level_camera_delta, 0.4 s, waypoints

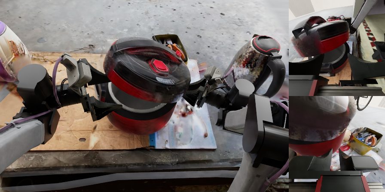R 177 598 459, -88 1 47, 47 -6 88, 24. L -51 483 354, 95 -1 30, 30 11 -95, 87. Camera 710, 6 81 58, 100 -7 0

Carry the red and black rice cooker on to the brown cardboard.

R511501501500500500501 L496508495494493501500
